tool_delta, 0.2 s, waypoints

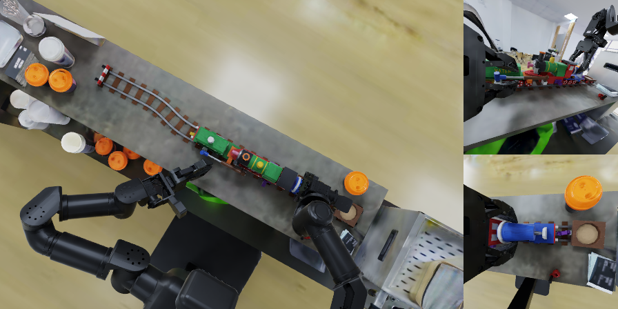R 256 1347 -19, -5 100 5, -43 2 -90, 54. L -84 1347 64, 81 42 41, -22 87 -45, 24. Camera 1438, 0 100 8, 100 0 0

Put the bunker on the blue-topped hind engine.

R507500499500500500460 L500500500500500500499
